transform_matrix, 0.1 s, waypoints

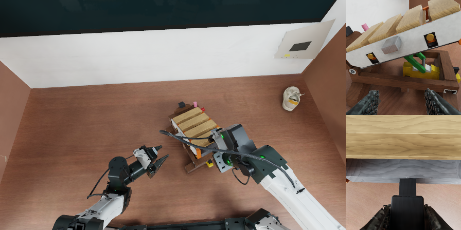R 246 -139 188, 35 16 -92, 40 -92 -1, 26. L 280 74 160, 53 -83 -17, -84 -54 -1, 43. Camera 57 43 865, 48 -3 -88, -7 -100 -1
right matrix: 0.849 0.397 0.350 0.246 0.364 -0.918 0.158 -0.139 0.384 -0.007 -0.923 0.188; gripper: 0.026
left matrix: 0.088 -0.841 0.535 0.280 -0.149 -0.542 -0.827 0.074 0.985 -0.007 -0.172 0.160; gripper: 0.043

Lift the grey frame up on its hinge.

right matrix: 0.857 0.397 0.330 0.246 0.368 -0.918 0.147 -0.139 0.361 -0.005 -0.932 0.188; gripper: 0.052
left matrix: 0.084 -0.836 0.542 0.280 -0.144 -0.548 -0.824 0.073 0.986 -0.009 -0.167 0.161
